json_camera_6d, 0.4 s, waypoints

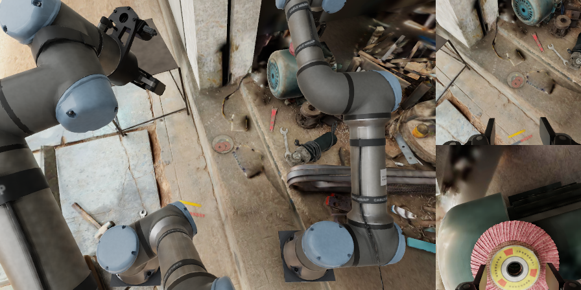R 376 -453 1167, 1 52 86, 100 5 -4, 64. L -157 -143 633, 28 9 96, 83 47 -29, 51. Camera 1051, 0 -51 -86
{"right": {"position": [0.376, -0.453, 1.167], "rotation": [0.064, -0.856, 0.514, 0.998, 0.050, -0.040], "gripper": 0.064}, "left": {"position": [-0.157, -0.143, 0.633], "rotation": [0.476, -0.878, -0.059, 0.833, 0.471, -0.289], "gripper": 0.051}}

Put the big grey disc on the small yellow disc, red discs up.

{"right": {"position": [0.329, -0.435, 1.125], "rotation": [-0.008, -0.859, 0.512, 1.000, -0.011, -0.002], "gripper": 0.058}, "left": {"position": [-0.157, -0.143, 0.633], "rotation": [0.476, -0.877, -0.059, 0.833, 0.472, -0.289], "gripper": 0.050}}
